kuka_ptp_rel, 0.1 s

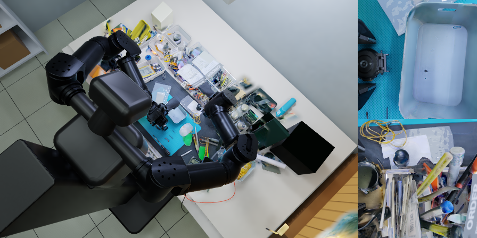R joints -59 -32 87 -91 -20 59 40, 445 -124 45, 3 16 -99, 99 -15 0, 71. L joints -63 27 -121 -115 139 -12 66, 201 27 17, 0 0 -100, -6 -100 0, 59. Camera 32 -283 1234, 21 20 -96, 70 -72 0

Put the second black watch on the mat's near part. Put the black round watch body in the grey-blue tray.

R: PTP_REL {A1 0.25, A2 0.23, A3 0.08, A4 0.57, A5 0.10, A6 -0.37, A7 -0.11}
R: GRIP(70.9)
L: PTP_REL {A1 0.05, A2 -0.01, A3 -0.03, A4 0.01, A5 -0.04, A6 -0.02, A7 -0.01}
L: GRIP(59.8)
